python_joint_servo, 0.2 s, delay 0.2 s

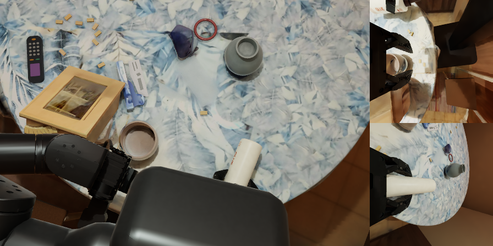R joints 27 -21 46 -100 -28 -1 -51, 213 -102 47, 71 -10 -70, -13 -99 1, 60. L joints -18 61 -75 -126 -72 -24 -69, 127 175 89, 0 0 -100, 13 99 0, 60. Camera 119 17 1170, 17 5 -98, 27 -96 0
right.servo_j([0.467, -0.367, 0.800, -1.741, -0.483, -0.019, -0.893])
right.gripper.move(0.060)
left.servo_j([-0.316, 1.065, -1.315, -2.200, -1.248, -0.413, -1.199])
left.gripper.move(0.060)

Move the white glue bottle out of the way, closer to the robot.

right.servo_j([0.464, -0.326, 0.810, -1.627, -0.465, -0.088, -0.857])
right.gripper.move(0.044)
